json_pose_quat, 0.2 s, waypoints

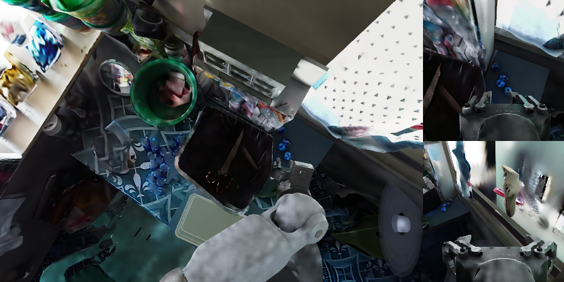R 297 -458 288, 75 33 -57, 38 -92 -3, 102. L 550 66 161, 38 -10 -92, -21 -98 2, 34. Camera 562 232 986, 6 7 -100, 0 -100 -7
{"right": {"position": [0.297, -0.458, 0.288], "rotation": [0.104, -0.871, -0.165, -0.451], "gripper": 0.102}, "left": {"position": [0.550, 0.066, 0.161], "rotation": [0.031, 0.974, -0.102, 0.200], "gripper": 0.034}}

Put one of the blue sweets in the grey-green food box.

{"left": {"position": [0.561, 0.057, 0.156], "rotation": [0.021, 0.978, -0.082, 0.189], "gripper": 0.033}}
